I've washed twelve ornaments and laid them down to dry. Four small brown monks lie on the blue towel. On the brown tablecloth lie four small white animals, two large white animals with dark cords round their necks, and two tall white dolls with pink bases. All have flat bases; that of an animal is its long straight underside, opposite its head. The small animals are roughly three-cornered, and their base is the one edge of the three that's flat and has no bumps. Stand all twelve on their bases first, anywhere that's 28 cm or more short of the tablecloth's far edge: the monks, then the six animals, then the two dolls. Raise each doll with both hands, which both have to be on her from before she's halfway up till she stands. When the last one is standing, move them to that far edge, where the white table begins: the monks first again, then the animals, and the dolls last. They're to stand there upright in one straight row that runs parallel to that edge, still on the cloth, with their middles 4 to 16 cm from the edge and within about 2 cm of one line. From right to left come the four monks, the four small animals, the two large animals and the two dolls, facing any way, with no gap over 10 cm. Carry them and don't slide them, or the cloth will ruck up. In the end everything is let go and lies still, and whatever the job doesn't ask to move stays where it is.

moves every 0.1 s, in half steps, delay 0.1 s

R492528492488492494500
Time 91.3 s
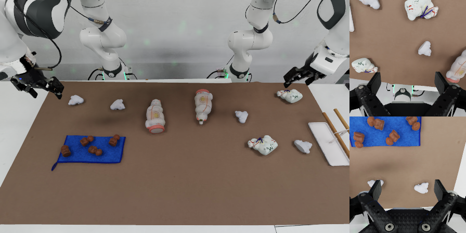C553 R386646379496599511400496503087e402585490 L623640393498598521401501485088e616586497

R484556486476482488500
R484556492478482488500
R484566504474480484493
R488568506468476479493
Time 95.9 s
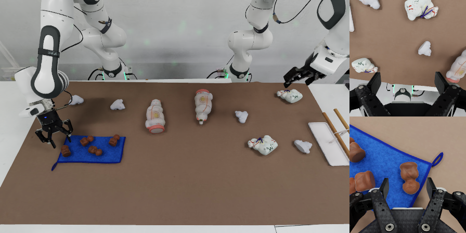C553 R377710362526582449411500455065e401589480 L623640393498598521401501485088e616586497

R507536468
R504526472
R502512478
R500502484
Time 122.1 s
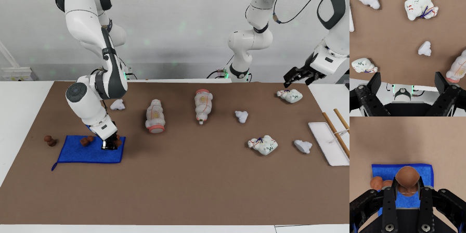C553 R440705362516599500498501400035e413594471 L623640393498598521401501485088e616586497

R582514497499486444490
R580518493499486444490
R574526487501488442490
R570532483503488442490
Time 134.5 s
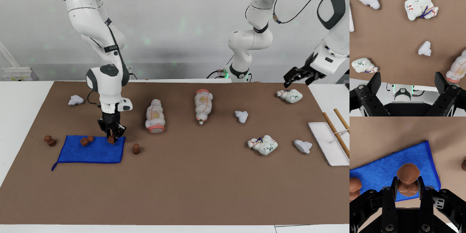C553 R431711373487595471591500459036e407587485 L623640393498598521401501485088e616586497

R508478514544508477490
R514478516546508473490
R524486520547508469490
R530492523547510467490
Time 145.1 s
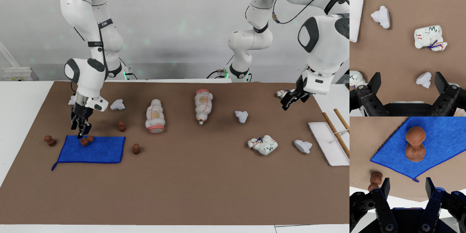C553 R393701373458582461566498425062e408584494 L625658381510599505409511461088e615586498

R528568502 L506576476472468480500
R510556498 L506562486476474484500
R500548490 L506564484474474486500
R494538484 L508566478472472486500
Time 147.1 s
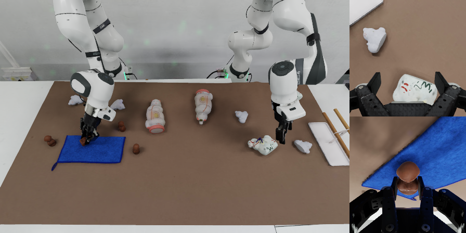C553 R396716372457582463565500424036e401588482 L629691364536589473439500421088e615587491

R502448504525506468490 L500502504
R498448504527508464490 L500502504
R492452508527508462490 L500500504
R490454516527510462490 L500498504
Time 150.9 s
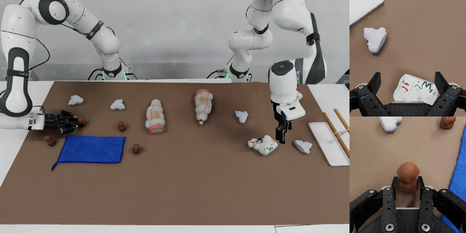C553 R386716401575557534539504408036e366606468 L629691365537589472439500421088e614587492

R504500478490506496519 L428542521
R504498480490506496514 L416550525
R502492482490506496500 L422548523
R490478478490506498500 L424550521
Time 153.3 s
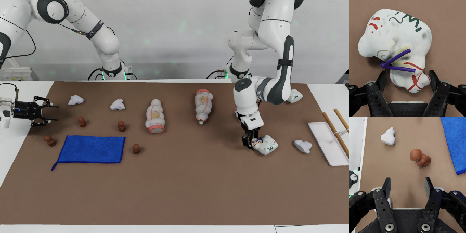C553 R364696401574559533488560421060e366604471 L604719371536589472439500421068e611591480

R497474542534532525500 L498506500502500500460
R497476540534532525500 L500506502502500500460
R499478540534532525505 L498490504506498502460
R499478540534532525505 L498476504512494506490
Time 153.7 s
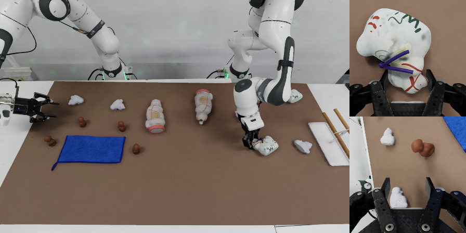C553 R363695405572560534468572438061e368602473 L604719370536589472439499421063e611592479

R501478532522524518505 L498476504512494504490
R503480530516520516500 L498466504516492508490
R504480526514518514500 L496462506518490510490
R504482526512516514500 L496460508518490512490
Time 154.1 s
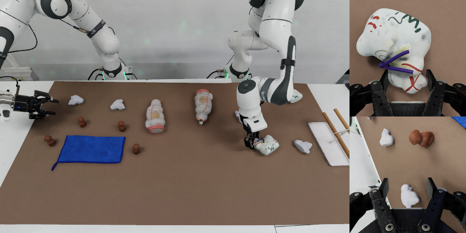C553 R362695409571561534455577455066e370600474 L605717370534591478444501417063e611592479

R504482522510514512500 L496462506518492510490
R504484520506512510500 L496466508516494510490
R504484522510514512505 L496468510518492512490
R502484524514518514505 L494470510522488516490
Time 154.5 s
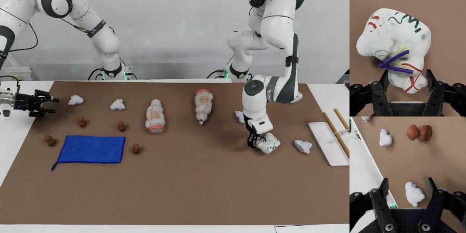C553 R361695410571562535449579465066e370599475 L604713370531594487449505414063e611592479

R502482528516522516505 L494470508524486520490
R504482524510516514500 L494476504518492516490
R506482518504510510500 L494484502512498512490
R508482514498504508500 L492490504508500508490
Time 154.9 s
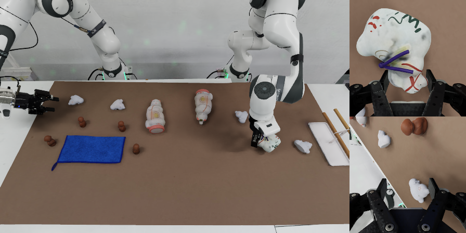C553 R360694413570562535442578477071e371598475 L605710371525597497455509411063e612592477

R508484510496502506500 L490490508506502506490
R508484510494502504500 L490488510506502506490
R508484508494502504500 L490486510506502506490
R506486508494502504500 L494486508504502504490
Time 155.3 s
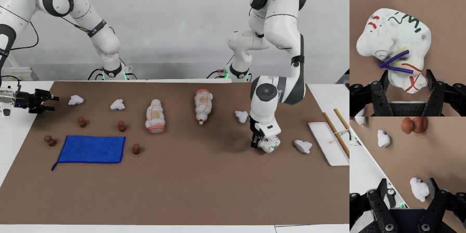C553 R360694413570562536441578479071e372598476 L604711371523597499455510411063e612593476

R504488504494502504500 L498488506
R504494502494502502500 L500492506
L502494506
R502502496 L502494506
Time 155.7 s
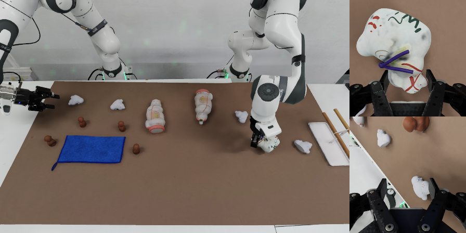C553 R361692415568565534439576478071e375595478 L604710371522598500454510412063e612593476

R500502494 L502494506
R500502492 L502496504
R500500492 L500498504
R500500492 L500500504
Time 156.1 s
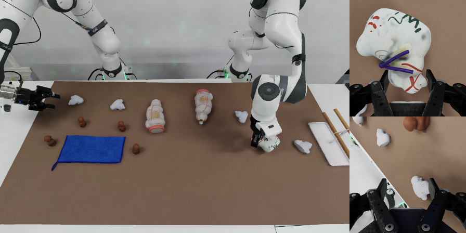C553 R361692415568565534439575477071e375595479 L604709371522598500454510412063e612593477

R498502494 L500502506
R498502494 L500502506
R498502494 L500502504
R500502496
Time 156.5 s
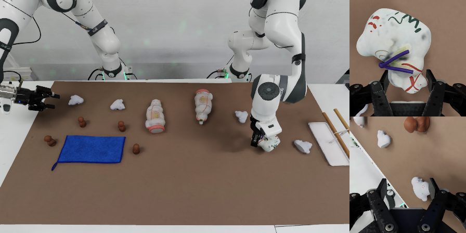C553 R361692415568565533439576477071e375595479 L604709372522598500454511412063e612593477

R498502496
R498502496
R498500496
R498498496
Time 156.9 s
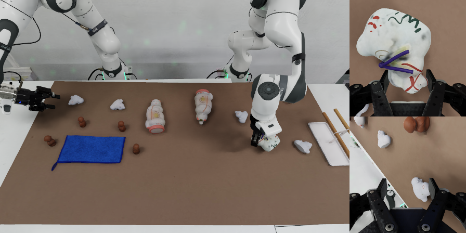C553 R361693415569565533439576477071e375595479 L604709372522598500454511412063e612592477

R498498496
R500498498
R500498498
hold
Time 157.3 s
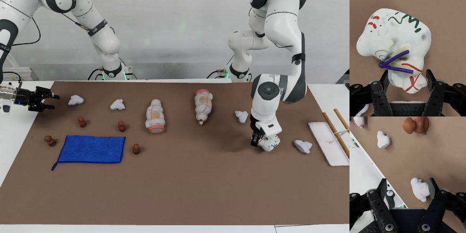C553 R361693414569565533439576477071e374595478 L604709372522598500454511412063e612592477

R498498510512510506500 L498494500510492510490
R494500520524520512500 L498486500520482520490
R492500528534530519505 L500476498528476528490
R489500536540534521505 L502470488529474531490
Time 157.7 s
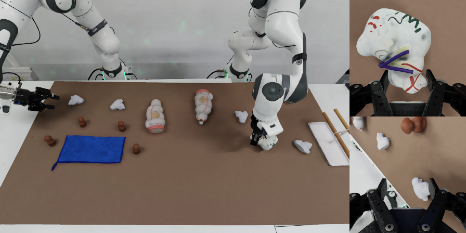C553 R361693414569565532436575484071e374595478 L602708374515599506458512410063e613593477

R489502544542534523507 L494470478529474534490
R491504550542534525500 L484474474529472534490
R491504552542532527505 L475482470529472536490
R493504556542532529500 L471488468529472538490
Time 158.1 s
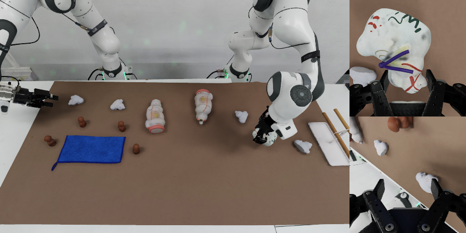C553 R359693416570564532430571511079e374595479 L601700375495598520470518406063e615594474

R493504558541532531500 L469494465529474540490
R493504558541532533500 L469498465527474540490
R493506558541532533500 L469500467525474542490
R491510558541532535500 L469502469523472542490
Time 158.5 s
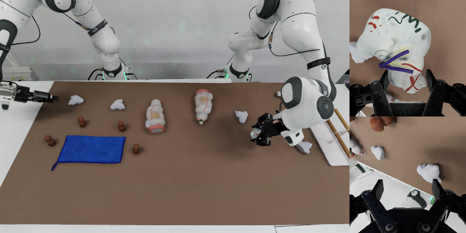C553 R357694420570564532429559537081e374595480 L595697372472591529479524405063e619598467

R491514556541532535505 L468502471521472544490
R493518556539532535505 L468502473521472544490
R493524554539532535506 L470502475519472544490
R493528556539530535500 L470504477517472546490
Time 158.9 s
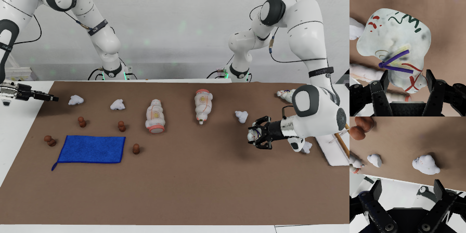C553 R356697424568565533432541561086e375594481 L589696370447579530488528405063e623602463

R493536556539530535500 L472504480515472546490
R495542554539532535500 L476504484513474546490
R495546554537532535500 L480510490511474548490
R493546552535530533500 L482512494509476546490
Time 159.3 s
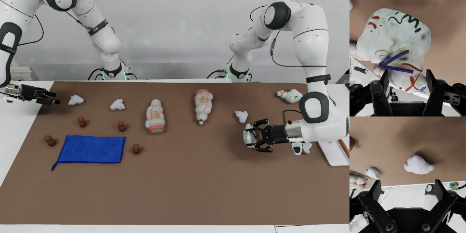C553 R354702429566567533441520578087e375594481 L585695367426563524495531405063e627605460

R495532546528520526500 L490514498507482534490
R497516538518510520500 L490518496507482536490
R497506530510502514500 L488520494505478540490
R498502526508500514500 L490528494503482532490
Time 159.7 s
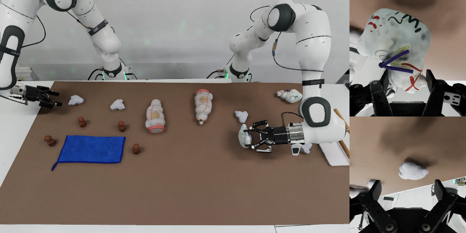C553 R354707432566568534450506586087e375594481 L583695366413547516500533405063e631606460

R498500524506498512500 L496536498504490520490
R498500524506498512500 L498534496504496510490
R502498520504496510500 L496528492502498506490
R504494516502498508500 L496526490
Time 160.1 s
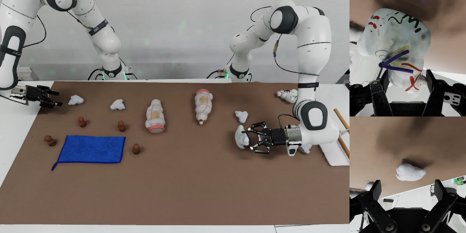C553 R353708433563569535450502586087e376593481 L582699367409539512502533406063e633608459

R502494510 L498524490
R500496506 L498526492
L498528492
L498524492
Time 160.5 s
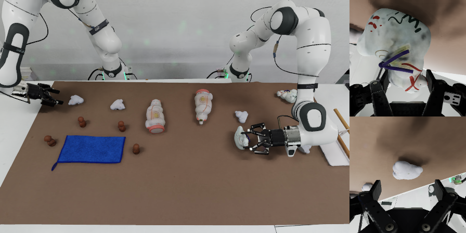C553 R354707435561571536449500586087e379592483 L582700366409539512502533406063e633608458

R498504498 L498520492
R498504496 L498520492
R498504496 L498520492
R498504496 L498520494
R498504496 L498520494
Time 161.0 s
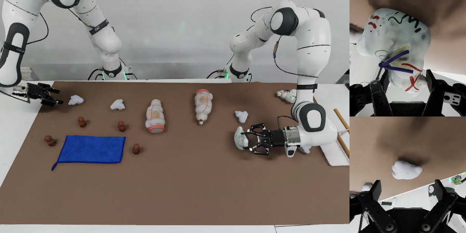C553 R354707435561571536449500586087e379591483 L582701366408538511502533406063e634609458

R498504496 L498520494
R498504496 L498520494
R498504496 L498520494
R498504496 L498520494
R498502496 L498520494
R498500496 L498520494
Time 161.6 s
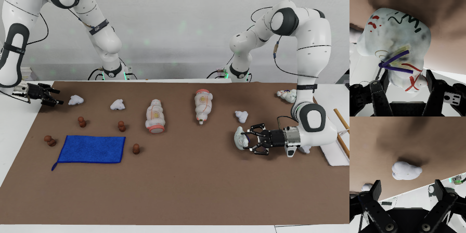C553 R354708435561571536449500586087e379592483 L582701366408537511502533406063e634609458

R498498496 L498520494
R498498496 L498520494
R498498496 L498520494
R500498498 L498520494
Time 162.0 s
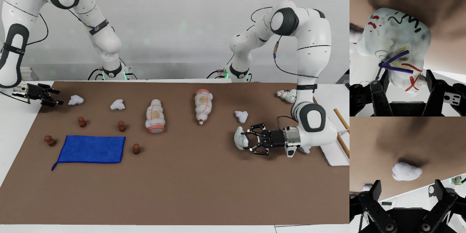C553 R354708435561571536449500586087e378592483 L582701366408537511502533406063e634609458

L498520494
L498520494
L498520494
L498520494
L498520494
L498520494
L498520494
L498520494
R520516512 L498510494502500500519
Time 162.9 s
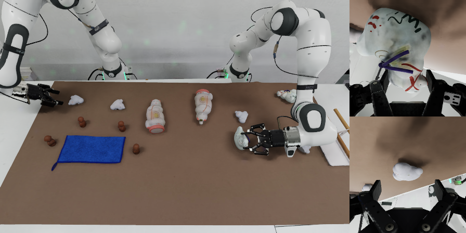C553 R354708435561571536449500586087e378592483 L582701366408537511502534406063e634609458

R538534523500502498500 L498502494502500500519
R550548529 L498500494502500500519
R553556531498504500500 L498498494502500500514
R548552525496504502500 L504478494
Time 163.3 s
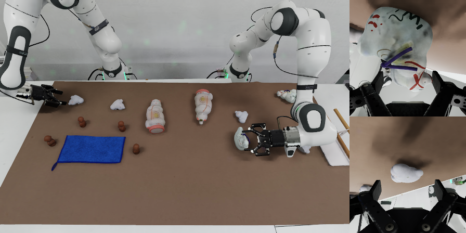C553 R357711437562569538449499586087e378592483 L582701366408537511502533406081e634609458

R540542519494506502500 L508458494
R534532511494506502500 L516430498498500498500
R528522504494506502500 L520406506496500496500
R524514500494504500500 L520414510
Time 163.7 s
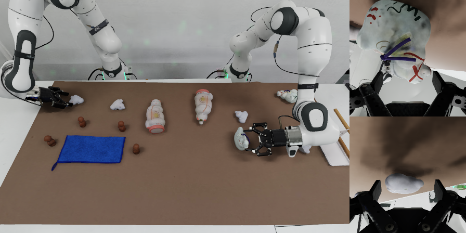C553 R361718441562569538449498586087e378592482 L583697365408537511501531405082e634608459

R520508496492504500500 L518432528486500486500
R516504494492506500500 L515454544476500478500
R516504494492506502500 L513478560467502469500
R516504496492504502500 L515492572461504465500
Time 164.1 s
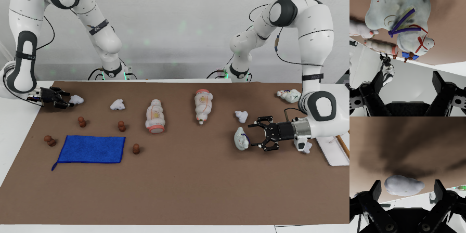C553 R362719441562569538449498586087e379592482 L585687365410542507503521402082e631602466

R516504496494504502460 L515504578459508461500
R514502500494504500460 L515510580459510459500
R510496502496502500460 L515516580459510457500
R506494502496500502460 L513518578461512455500
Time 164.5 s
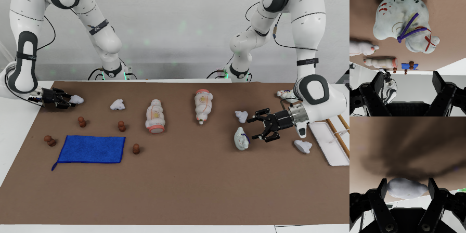C553 R363720440563569536451500587068e379592483 L586687372417556498502499400082e624593479

R504494502498500502460 L513520578461514455500
R502496502498500502460 L513520578463516453500
R500482500494498504460 L515518576463516453500
R498470500490496506490 L515518576465518453500
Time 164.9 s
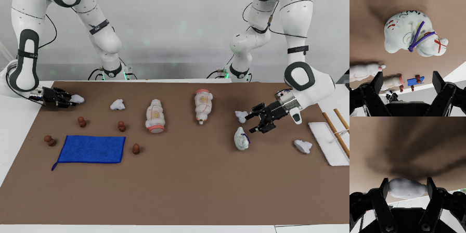C553 R364719441562571534451501587066e381590485 L587690380429570489494478403082e617587492

R498458498478494512490 L515516574465520453500
R498452498466490517490 L515514574467520451500
R496444496458488523490 L515512572469520451500
R496438496454488525490 L515510572469522451500
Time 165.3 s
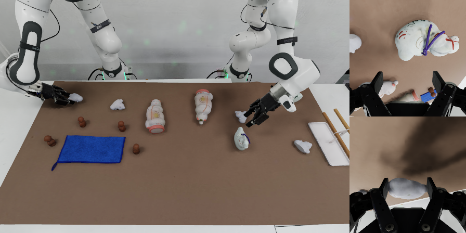C553 R363714439557578528447509584066e387587491 L588694389444581481479464409082e610585505

R488438482454488525490 L515508570471522452500
R481440470454488523490 L517508570471524450500
R471456454454488521490 L517506568473524450500
R465472443454488519490 L517506568475526450500
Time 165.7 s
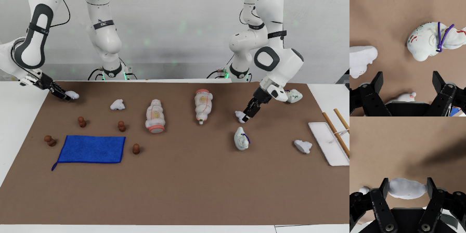C553 R361705435544589509440522577066e400583504 L590698397462588474461459418082e604585517

R463488439454488519490 L515504566477526448505
R463496437454486517490 L515504564477526448505
R463502435456486517490 L515502564479526448505
R463502435456486515490 L515502564481526448500
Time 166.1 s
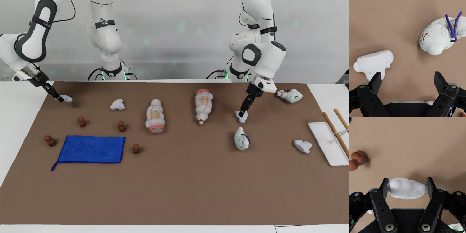C553 R355702426535593488432534565066e405582509 L591701405480593468441462428087e598587529

R463504433454486515490 L517500562483524446500
R463506433454486515490 L517498560483524446500
R461510433454486515490 L517498558485522446500
R461514433456486513490 L519496558485520446500
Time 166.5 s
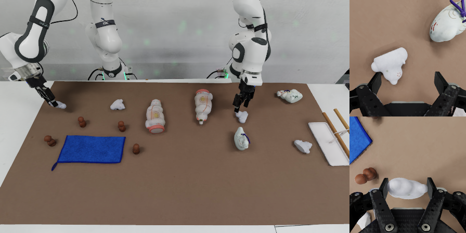C553 R350702416528589465425543550066e404582510 L592705413498593463423475441087e592592540

R459522429456486511490 L521496556487518446500e446586623
R457530427456486511490 L521494556487518444500e450594625
R457538429456484511490 L521486538489512458500
R457542431458484511490 L522480522490504472500
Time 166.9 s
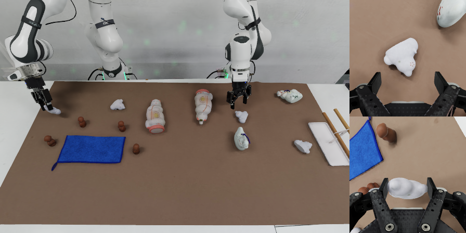C553 R346703407525578443419549532066e401582508 L592708421516590459413494452087e586599551

R463534443472488508490 L518476510492498486500
R467532445470488505490 L508480506494498492500
R471526444464486503490 L502484506496498494500
R477520452470488501490 L500486506498498494500e491526530
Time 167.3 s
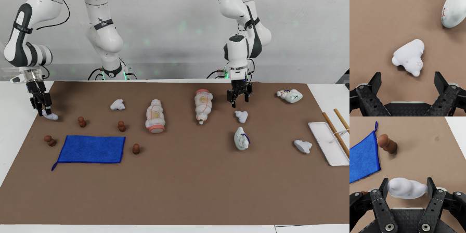C553 R343707403524568430415549519066e396583502 L595707423522588457412499453087e583604557

R477528464484492500490 L500486506e489528530
R479530470492496498490 L500486502
R483528470496496498490 L498488500
R484528472 L496494500
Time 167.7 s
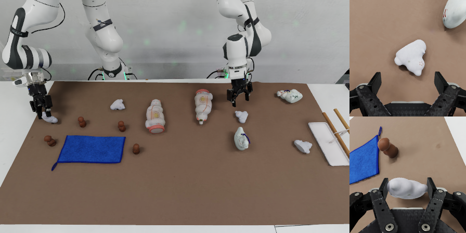C553 R342709401524562425414549512066e392584498 L595706423524587457412501453087e583606559

R484528472 L494500500
R486526472 L494504500
R486526472 L494506500
R486526472 L496506500
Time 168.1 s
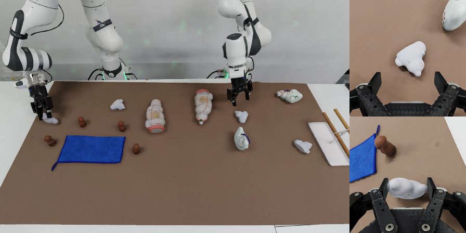C553 R341712401524562425413548512066e391585496 L595705423525586456412501452087e582608561

R486522472 L496506498e490504498
R486518472 L496504498e490504498
R486516472
R486514474 L504498494
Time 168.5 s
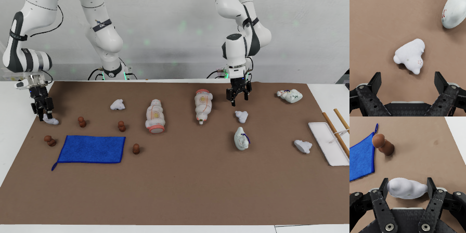C553 R341713400525562425413548512066e389585495 L594706424524587456412500452087e582608561

R488516478 L506496494
R490516486 L506498496
R494514494 L502498496
R498510500 L500500498
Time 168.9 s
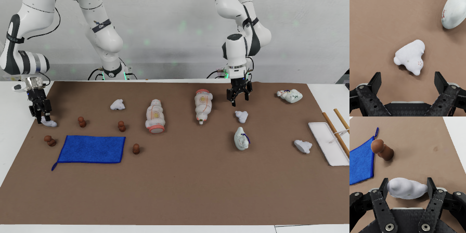C553 R340713397526560425414550510066e387586492 L595705423524587456412501453087e581608561

R502510506
R504510508
R504510508
R504510508
